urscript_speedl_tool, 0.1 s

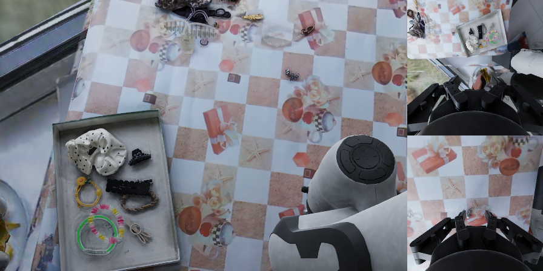R 206 913 171, 3 100 -5, -19 -4 -98, 52. L -334 624 300, -1 100 3, -18 2 -98, 85. Camera 952, 0 94 35, 100 0 0

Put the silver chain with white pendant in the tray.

speedl(in_tool([0.000, 0.000, 0.005, 0.00, 0.00, 0.00]), a=5) # right
rq_move(100) # right
speedl(in_tool([0.000, 0.000, 0.000, 0.00, 0.00, 0.00]), a=5) # left
rq_move(0) # left
